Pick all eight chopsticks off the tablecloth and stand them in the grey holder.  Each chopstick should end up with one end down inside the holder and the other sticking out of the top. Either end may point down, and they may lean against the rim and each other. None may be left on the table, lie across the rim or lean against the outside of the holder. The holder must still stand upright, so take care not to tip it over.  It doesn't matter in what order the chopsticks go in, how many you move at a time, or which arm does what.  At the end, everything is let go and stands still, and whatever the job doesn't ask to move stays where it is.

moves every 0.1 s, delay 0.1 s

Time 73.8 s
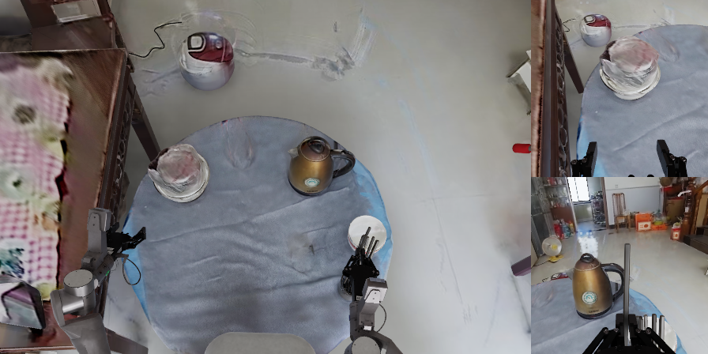C562 R559770337511511599599508488006e613729237 L401776357518559579598497479070e410766231

R508499499e499500490
R507499499e498501488
R507499498501501500495
R507499499502501500495
R505499499
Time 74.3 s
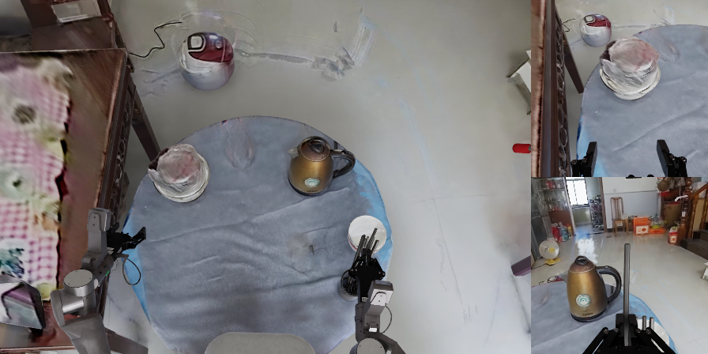C562 R563770337513509599599507487006e614728234 L401776357518559579598497479070e410766231

R502499500
Re499501495
R500498501e499501495
hold
hold
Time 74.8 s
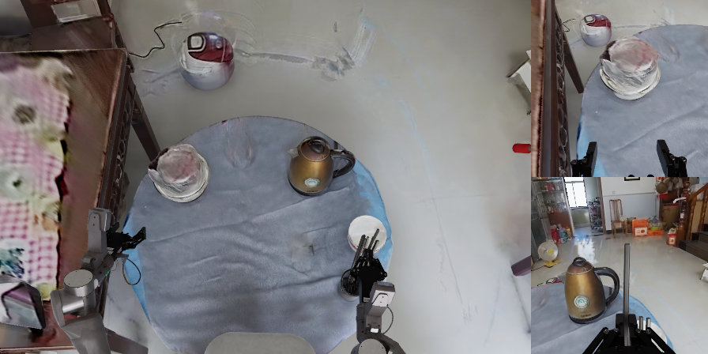C562 R564770337513508599599507486006e613728233 L401776357518559579598497479070e410766231

hold
R498509499
R497519499
R497530498
R497533498
R499523498e487516488
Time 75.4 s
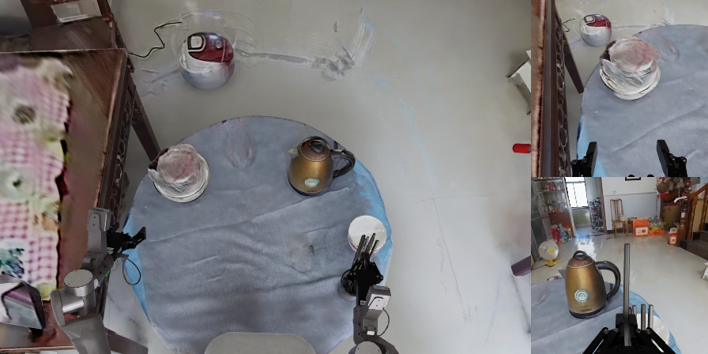C562 R562778336513508599599508487006e610733231 L401776357518559579598497479070e410766231

R499519499e488514489
R501519499
R500521499
R499515500
R499512500
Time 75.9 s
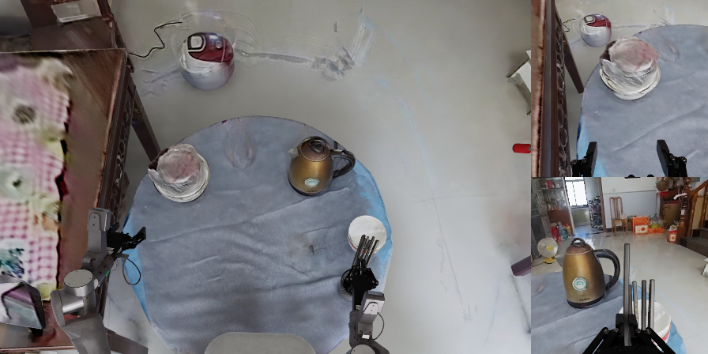C562 R562788335513508599599508486006e605740228 L401776357518559579598497479070e410766231

R500510501
R500509501
R500507501
R499507500
R499507500
